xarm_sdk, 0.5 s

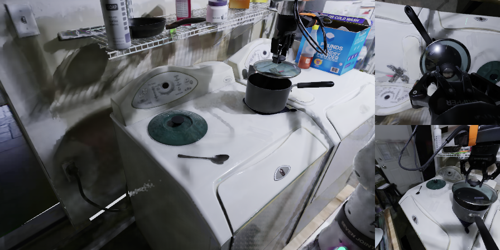R 524 -321 224, 0 1 -100, -10 99 1, 54. Camera 0 525 561, 65 -48 -58, -59 -80 0
arm.set_servo_cartesian([523.6, -321.3, 223.6, 179.7, -0.1, -174.1])
arm.set_gripper_position(527)

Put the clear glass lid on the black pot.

arm.set_servo_cartesian([538.4, -320.1, 198.1, 179.7, -0.3, -174.1])
arm.set_gripper_position(136)
